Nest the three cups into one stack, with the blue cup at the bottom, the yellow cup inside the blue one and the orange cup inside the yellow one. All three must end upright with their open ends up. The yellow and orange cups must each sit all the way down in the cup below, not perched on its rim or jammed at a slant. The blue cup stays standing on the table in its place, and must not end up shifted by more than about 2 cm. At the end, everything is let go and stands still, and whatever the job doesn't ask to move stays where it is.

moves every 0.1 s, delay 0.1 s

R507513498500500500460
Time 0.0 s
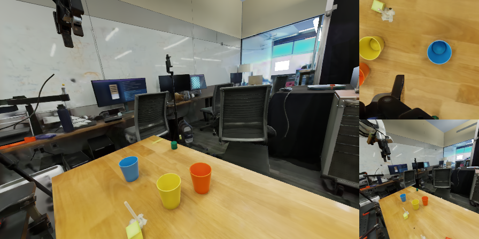C516 R427469357504599487420510559086e365400262

R515525496501500499460
R522536494501500499460
R528542491501500499464
R530544489500499499474
R524533491500498499483
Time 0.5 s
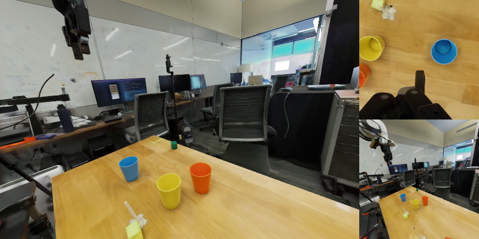C516 R434482355503599488421510560043e366400263

R523532492500498498493
R524532493501498498500
R526536492501498498500
R523530492
R524532491
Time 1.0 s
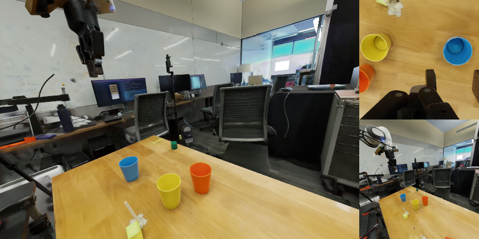C516 R441495353504599489421510560039e370400266

R525534492
R527538491501498498500
R523532492501498498500
R524533492501498498500
R525534492501497498500
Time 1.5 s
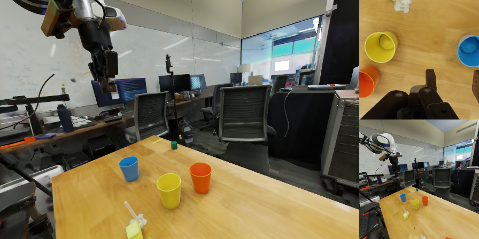C516 R448506351505599490421511560039e374401269

R527537492500497498500
R523531493
R523533493
R525534493
R528538492501498499500
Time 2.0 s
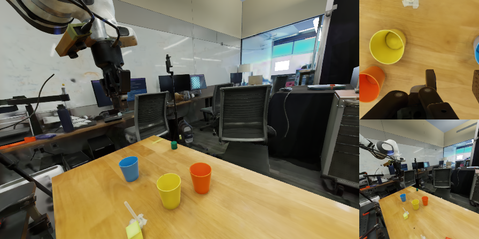C516 R456520348507599490421512560039e381402274

R524532493
R524534493
R524536493
R526539493501498498500
R522533494
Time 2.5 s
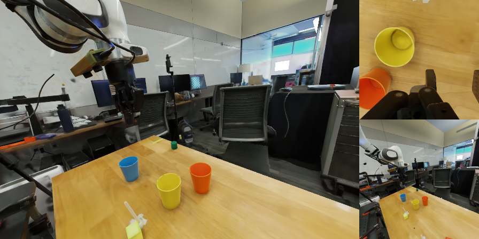C516 R463532346507599491421511560039e389404279

R522535493
R522537494
R524540494
R521534495
R521536496500498498500
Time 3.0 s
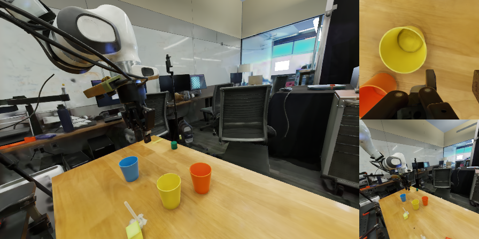C516 R469547343508599491421511560039e399409285

R522538497500498498500
R522540498
R520535498
R518533500
R515528501
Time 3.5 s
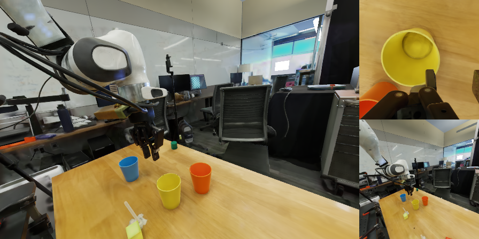C516 R474561342508599492420512559039e407414290

R513524502
R512520501
R511517501
R510513501
R509511501
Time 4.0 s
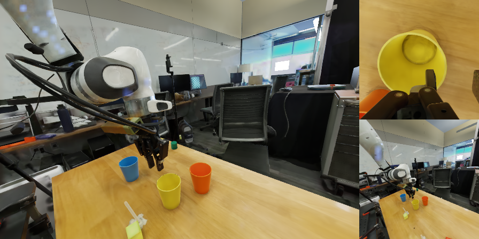C516 R475568341508599492419511558039e412418293

R509510501
R509510501
R509510501
R508508501
R508505502
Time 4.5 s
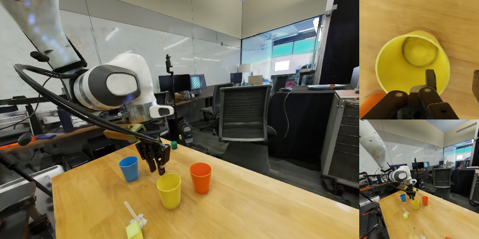C516 R476571341508599492419511558039e413420294

R507502502
R507500502
R507500501
R506500501
R505500501
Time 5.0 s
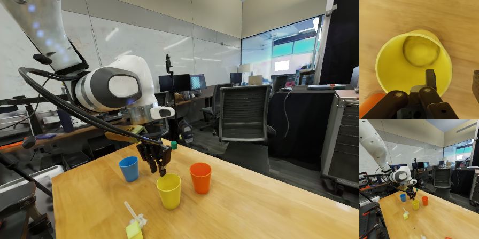C516 R477571341509599492420512558039e414421295

R503500501
hold
hold
hold
hold
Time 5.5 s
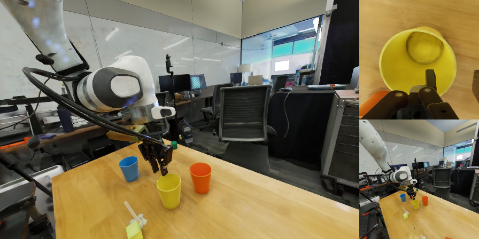C516 R478571342510599492420513559039e414421295

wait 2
R500506500501500499500
R501512500
R500518500
R499521499
R499518500501500500493
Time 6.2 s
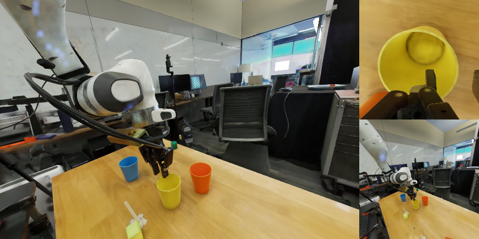C516 R478575342511599492420513559039e415423296

R500514501500500500493
R501508501500500500481
R501504500500500500487
R500502500500500500477
R499500499500500500487
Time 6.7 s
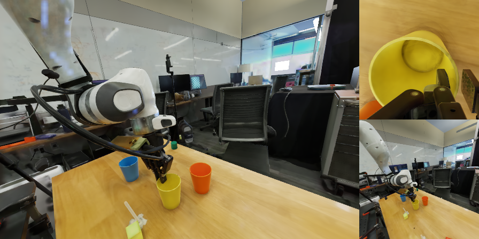C516 R477579341510599493420513559014e417425298

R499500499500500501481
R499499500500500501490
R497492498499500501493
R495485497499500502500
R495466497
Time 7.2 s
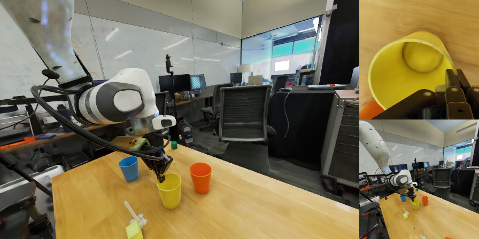C516 R478579341510599493420513559004e416424297

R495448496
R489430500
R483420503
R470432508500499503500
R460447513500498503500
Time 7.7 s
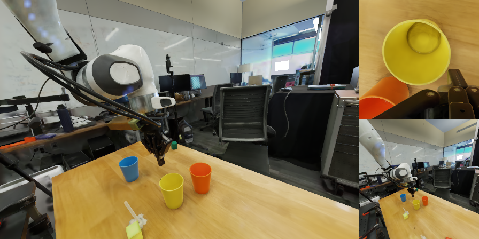C516 R479559345512599492421514560000e410417293

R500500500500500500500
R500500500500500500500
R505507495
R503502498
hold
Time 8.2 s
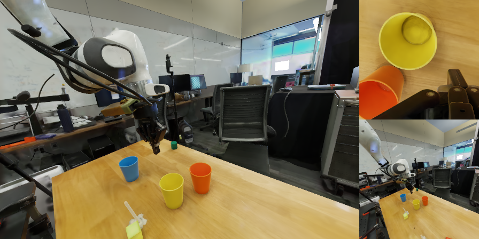C516 R476556347512599492421515560000e406414290

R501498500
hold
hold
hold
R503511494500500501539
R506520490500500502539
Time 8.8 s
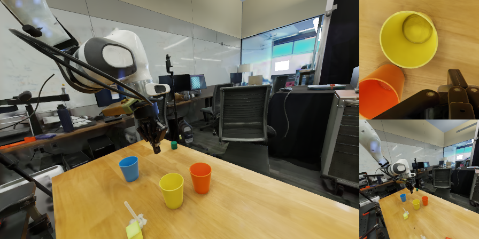C516 R477555347512599492421515560002e407414291

R505522490500499502537
R505526492500499502528
R505525495500498502519
R505523497501498501510
R505520498
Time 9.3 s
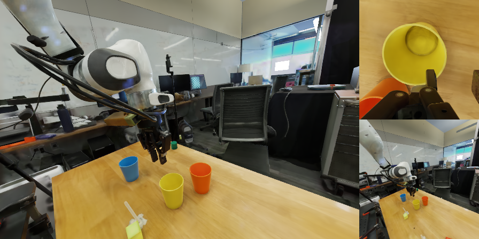C516 R478563343510599492422513561040e410417292

R505516498
R505513498
R505512498
R505511498
R505511497500498501500
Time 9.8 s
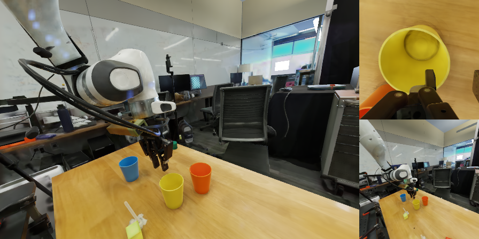C516 R479569342510599493422512561040e414420293

R504510497
R504507498
R503505499
R503503500
R502502500
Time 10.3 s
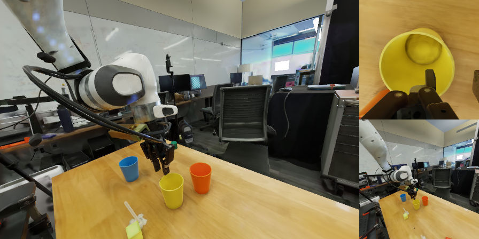C516 R479570342509599492422512561040e415421294

R502501500
R502501500
R502501500
hold
hold
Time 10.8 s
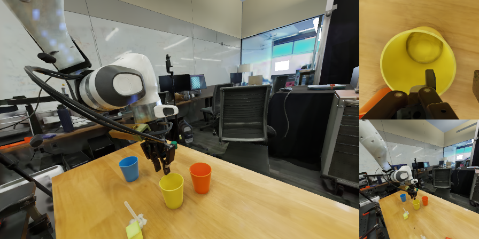C516 R480571342510599493421512560040e415421294

hold
hold
hold
hold
R499507501
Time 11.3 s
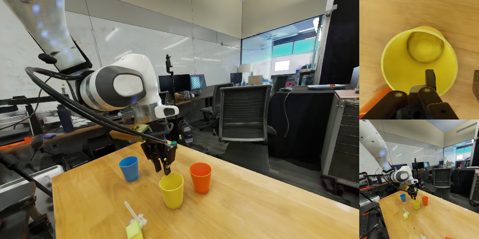C516 R480571342509599493421512560040e416422294

R499514502500500499500
R499520502
R499524502
R500521502500500499493
R500516502499500499493
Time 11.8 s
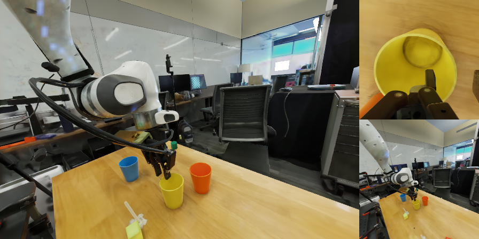C516 R479577342509599494420511559038e417424296

R501510501499500499481
R500505501499500499486
R500501500499500499477
R499500499499500499487
R499499499499500499481
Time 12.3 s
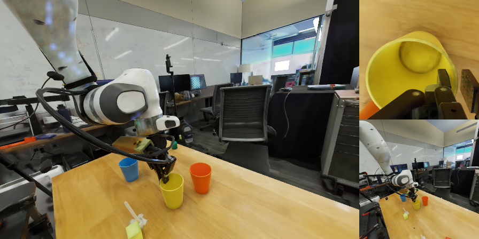C516 R479579342509599494420511559010e419426297

R499498499499500499489
R497491498498500500493
R495484497497500501495
R494465496
R493448496
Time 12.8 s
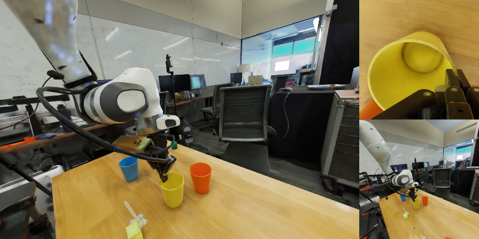C516 R480576342509599493420511559004e416423295

R488430502
R482419505499500500496
R470430510
R459445513
R452461515
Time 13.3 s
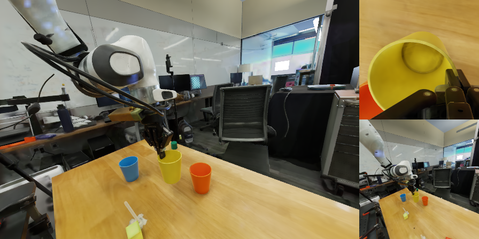C516 R478555347510599494420512559004e408416291

R460477509
R460485511498503501496
R460489513499504500496
R456490518499504500496
R463491513498503500496
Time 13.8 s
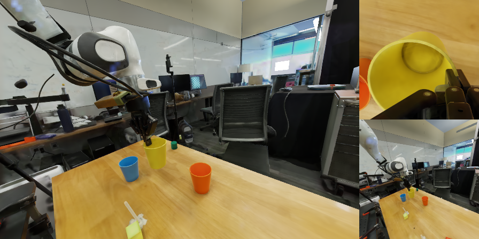C516 R465551356509599494419511558004e401411290

R461490514498503500496
R461491514498503500496
R457491517498504499496
R464491511498503499496
R463492512497503499496
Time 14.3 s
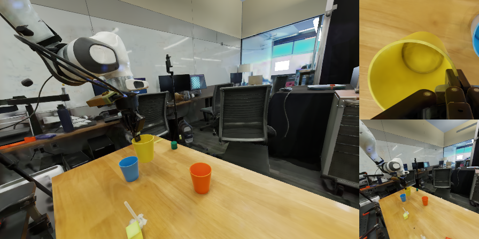C516 R453550366509599495419510558004e398411292

R463493512497503499496
R462493513497503499496
R467493511497503499496
R472497509497503498496
R479500506497503498496
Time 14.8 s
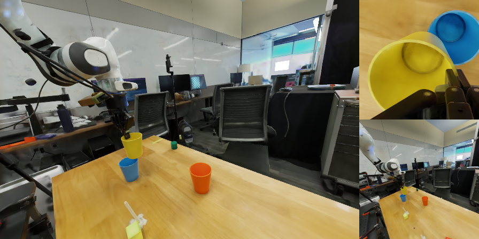C516 R441550373508600495419509558004e395411294

R483502504497503498496
R486504503497503498496
R488505502497502498496
R490504503497502498496
R491503504498502498496
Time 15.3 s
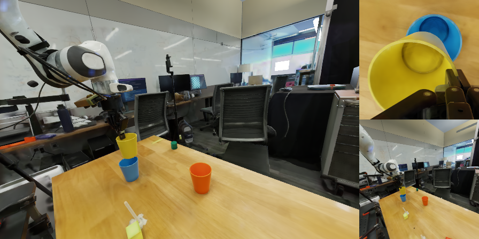C516 R436552375508600494419510558004e394411296

R492503504498502498496
R492503505498502498496
R493502504498502498496
R495501503498502497496
R497500501498502497496
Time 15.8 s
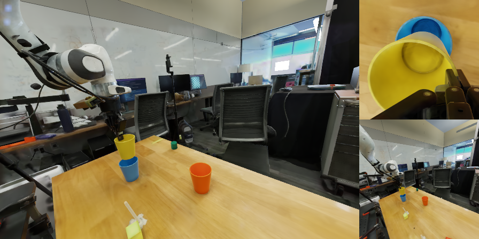C516 R433553377508600494419510558004e394412297

R499499500498502497496
R499498500498502498496
R500498499498502498496
R499498499498502498496
R499499498
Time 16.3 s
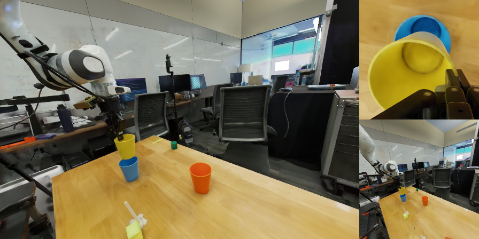C516 R433553377509599493420512559004e394412298

R499499499
hold
hold
hold
hold
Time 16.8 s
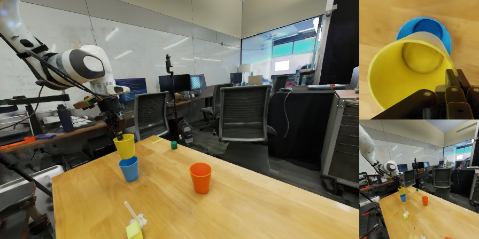C516 R433553377510599492421513560004e395413298

hold
R500507499
R500514498502500500496
R500524499
R501532501
R502537501
R503539502503500499496
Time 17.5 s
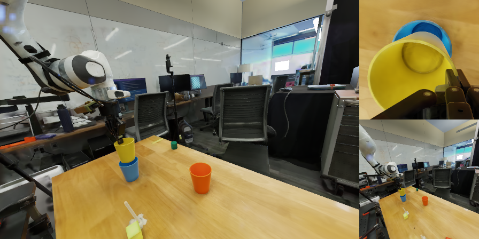C516 R432560376510599492421513559004e397415301

R503535503503500499496
R503531504
R503524505
R504518505
R504513504
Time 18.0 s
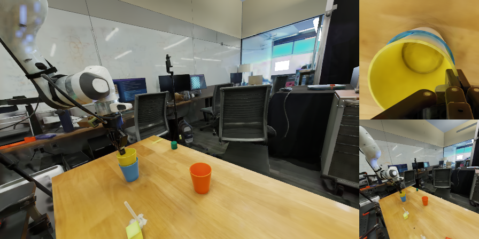C516 R432571376510599492421513560004e400420306

R504509504
R503506503502500499536
R502505502502500500536
R502494502501500500534
R503483501501500500525
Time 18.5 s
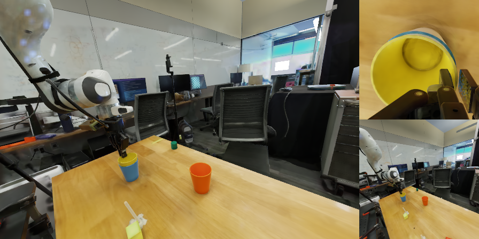C516 R433573377510599492421513560028e401421307

R514468497500500500516
R524454491500500501507
R535458486
R542467482
R544480479
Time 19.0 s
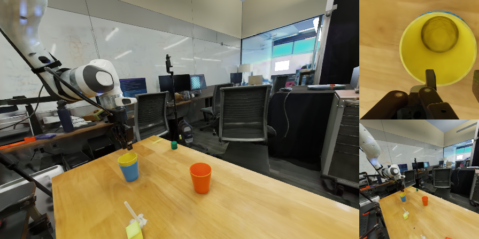C516 R442562375511599492422514561039e401418303

R531490483501498502500
R531497485501498502500
R532500486501498502500
R539502486501498502500
R534504489501498502500
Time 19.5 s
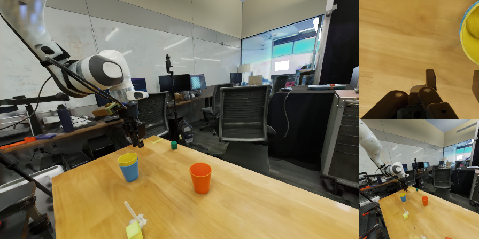C516 R458559369512599492422514561039e405417299

R537506489501498503500
R538508489501498503500
R543508488501498503500
R536507490
R537508489
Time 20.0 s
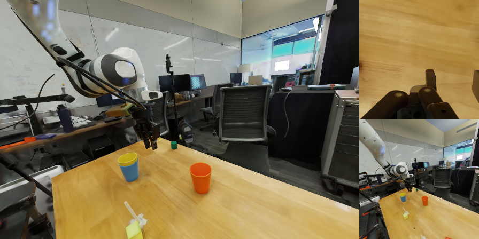C516 R470561364511599492422514561039e410420298

R539508489
R543508488
R536507490
R538508490
R539510490
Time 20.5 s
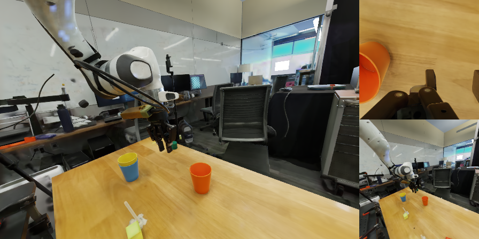C516 R484563359511599492422514561039e416424297

R541510489
R537510491
R532512492
R526514494
R521514496
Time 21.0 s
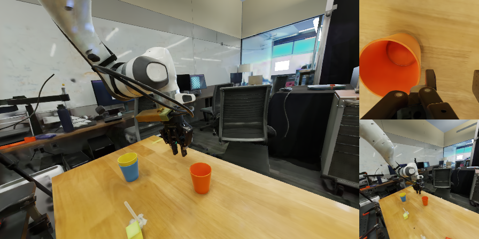C516 R497566355510599491422514561039e422429297

R518513497
R515511497
R513509497
R512508497
R512508497
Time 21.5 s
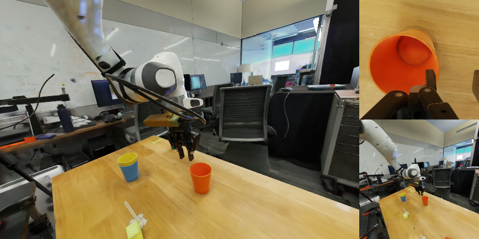C516 R501569354510599491422513561039e425432298

R512507497
R511507497
R508505497
R506504498
R504503498
